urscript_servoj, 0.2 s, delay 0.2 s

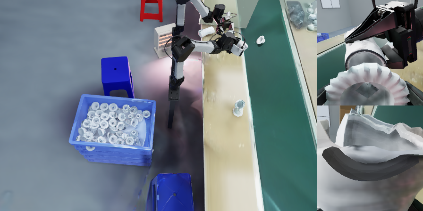R joints 28 87 58 8 -9 80, 406 -5 241, 74 57 -35, -21 -30 -93, 57. L joints -4 87 38 49 62 0, 354 76 239, 41 -91 0, -91 -41 1, 69. Camera -53 -1111 1389, -3 46 -89, 100 7 0
servoj([0.4865, 1.5160, 1.0199, 0.1369, -0.1569, 1.4017]) # right
rq_move(107) # right
servoj([-0.0720, 1.5222, 0.6574, 0.8598, 1.0809, -0.0013]) # left
rq_move(75) # left

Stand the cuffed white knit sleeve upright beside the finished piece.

servoj([0.4892, 1.5056, 1.0225, 0.1323, -0.1597, 1.4029]) # right
rq_move(213) # right
servoj([-0.0935, 1.5321, 0.6816, 0.8485, 1.0601, -0.0015]) # left
rq_move(181) # left
